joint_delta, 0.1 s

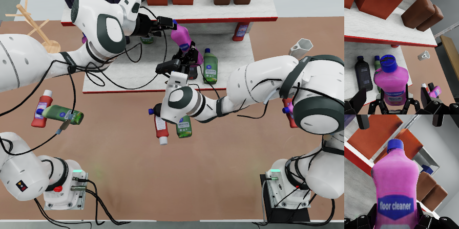R joints 45 29 23 -112 -109 85 95, 510 -51 321, 97 -24 10, -24 -69 68, 64. L joints -47 -1 2 -120 -60 163 14, 505 29 413, 35 -73 -59, -27 -68 68, 88. Camera -94 15 1044, 36 0 -93, 0 -100 0

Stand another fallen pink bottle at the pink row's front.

R498494501495501503499460 L499527500512507489483501
